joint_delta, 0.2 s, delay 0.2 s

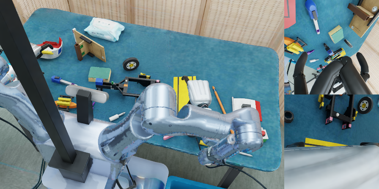R joints 15 -84 2 -77 -97 84 -2, 345 -266 152, 29 61 -74, 81 26 52, 105, tips -15 69 138, -23 160 143, -25 80 84, -39 82 69, -57 80 62. L joints -9 -74 -3 -92 88 83 18, 343 331 170, 35 -63 -70, 85 -10 51, 102, tips 37 68 137, 53 157 143, 46 80 85, 53 84 62, 67 80 48. Camera -353 -277 1058, 57 15 -80, 27 -96 1

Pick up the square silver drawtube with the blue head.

L447522497469392385555443t493520484i503469499
